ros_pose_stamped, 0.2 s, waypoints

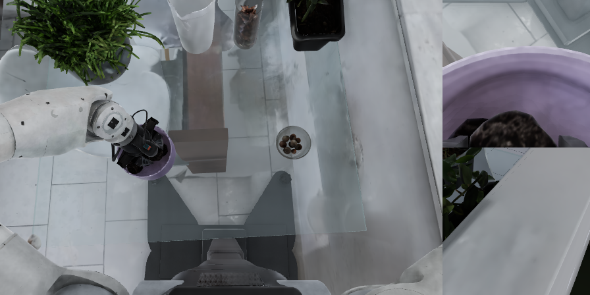R 563 -500 409, 72 41 -56, 50 -87 1, 79. L 319 207 64, -16 -26 -95, -84 55 -1, 44. Camera 157 12 855, 22 0 -97, 0 -100 0
right_pose: {position: {x: 0.5632, y: -0.5000, z: 0.4087}, orientation: {x: -0.852, y: -0.231, z: -0.455, w: 0.117}}
right_gripper: {position: 0.0794}
left_pose: {position: {x: 0.3193, y: 0.2070, z: 0.0636}, orientation: {x: 0.469, y: -0.870, z: 0.076, w: 0.134}}
left_gripper: {position: 0.0436}

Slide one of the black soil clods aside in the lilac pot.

right_gripper: {position: 0.0796}
left_pose: {position: {x: 0.3135, y: 0.2075, z: 0.0634}, orientation: {x: 0.427, y: -0.891, z: 0.067, w: 0.142}}
left_gripper: {position: 0.0276}
